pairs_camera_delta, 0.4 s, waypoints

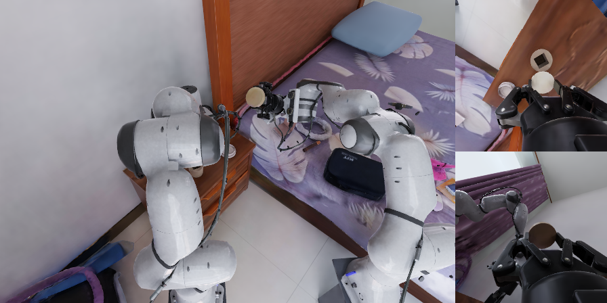R 104 -198 993, -58 -2 -81, 6 -100 -3, 73. L -140 -7 1221, 0 62 79, -99 -8 7, 62. Camera 1053, 0 -62 -79

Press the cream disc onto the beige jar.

R: position x=+0 y=+0 z=+0 rotation rx=+0.0 ry=+0.0 rz=+0.1 grip=-40 | L: position x=-2 y=+13 z=-4 rotation rx=-0.2 ry=-0.3 rz=-0.2 grip=-40
